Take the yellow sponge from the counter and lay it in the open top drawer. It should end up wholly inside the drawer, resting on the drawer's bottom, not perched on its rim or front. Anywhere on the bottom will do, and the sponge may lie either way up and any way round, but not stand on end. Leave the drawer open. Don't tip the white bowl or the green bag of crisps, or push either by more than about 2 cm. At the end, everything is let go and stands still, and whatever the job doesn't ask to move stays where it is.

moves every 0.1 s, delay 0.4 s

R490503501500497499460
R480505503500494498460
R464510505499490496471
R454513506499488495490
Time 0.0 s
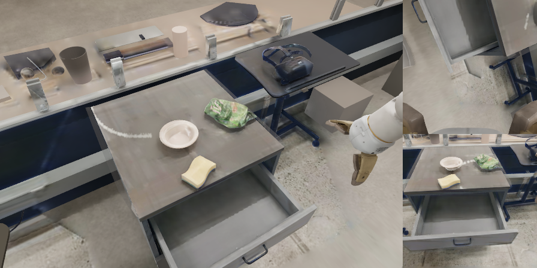C546 R592652373470593522513527405172e641616273

R442516507498484494500
R437518508498482493500
R432520508498481493500
R432520508498482493500
R433521508498482494500
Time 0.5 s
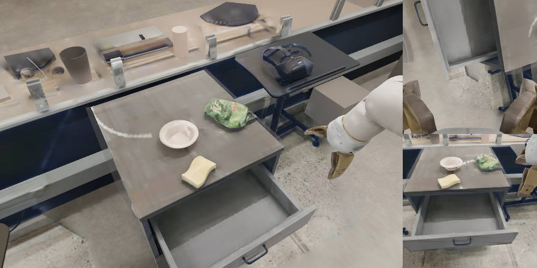C546 R578655375473595518528525407131e636617283

R433522508498481494500
R434523508498482493500e445508539
R433524508498482493500e439509535
R433523507499482493500
R434525507499482493500
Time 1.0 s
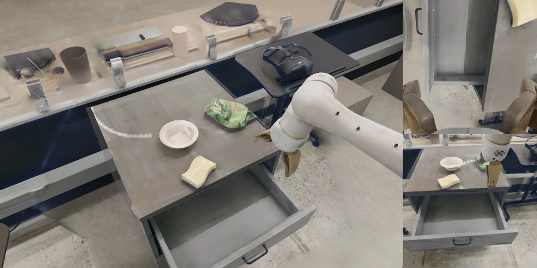C546 R546664380480598508558518421131e619621305

R440526507498484493500
R445526507498485493500
R454522505499488494500
R461520503500490495500
R474514502500493497500
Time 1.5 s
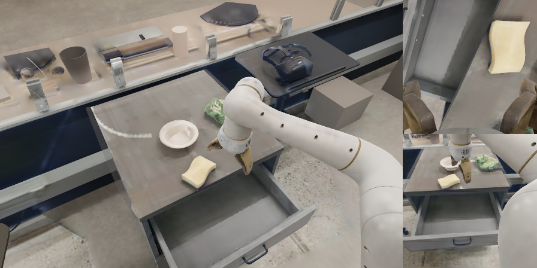C546 R514674385490600501581508443131e591627322

R483511501499495498500
R492505501e485501496
R497503500e491499496
hold
hold
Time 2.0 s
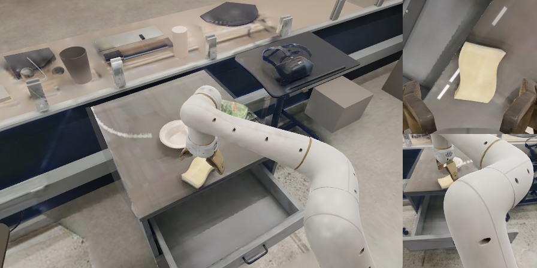C546 R496683387498600499591501458131e568632325

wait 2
R500507505
R500515510
R502522510
R502523508500500498500e494500497
R502518505e493497494
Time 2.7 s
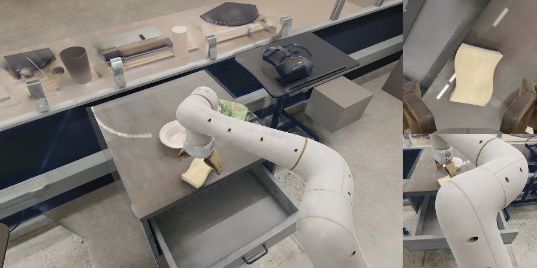C546 R494685388499600498592501460131e564632325

R500513502
R500507500
R500502500
hold
hold
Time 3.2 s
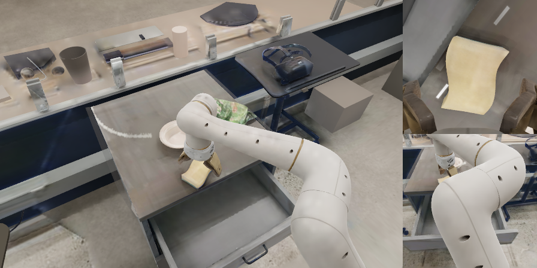C546 R494693391500600498592500460131e562633325

R500500500500500500460
R500500500500500500460
R500501500500500500460
R500500500500500500460
R500500500500500500460
